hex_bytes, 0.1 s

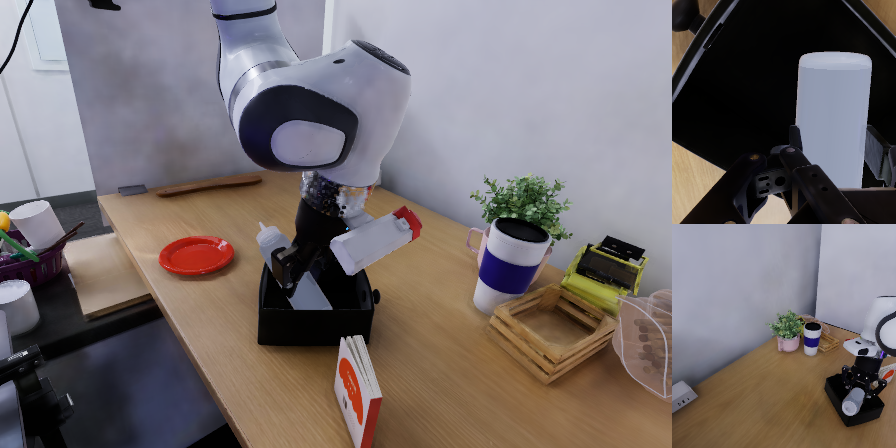R -22 337 449, -20 96 19, -69 0 -73, 48. Camera 399, 4 45 89, 100 -9 0

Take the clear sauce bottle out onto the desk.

7D98027817FD857801E79
